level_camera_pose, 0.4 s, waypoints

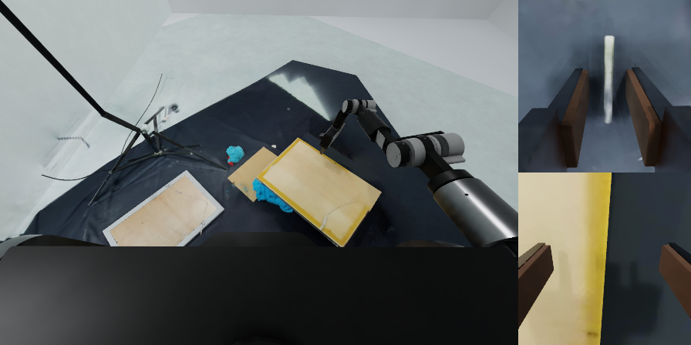R 375 796 623, 0 100 0, 64 0 77, 58. L -736 915 -34, 1 100 0, 95 -1 30, 19. Base. Camera 929, 0 86 51, 100 0 0
R594699406500600500564500577058 L316729241501600500595499530019 B500500500

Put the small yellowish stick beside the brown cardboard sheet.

L316729242501600500595499530019
